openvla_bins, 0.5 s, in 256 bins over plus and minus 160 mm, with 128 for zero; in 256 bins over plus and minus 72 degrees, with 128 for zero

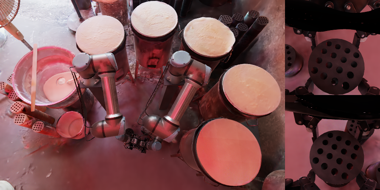R -4 497 1621, -40 23 89, 26 -90 35, 81. L -72 480 1626, 40 44 80, -27 89 -36, 84. Camera 1834, 0 -37 -93

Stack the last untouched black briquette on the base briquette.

132 129 130 128 128 129 175 132 129 130 128 129 129 173
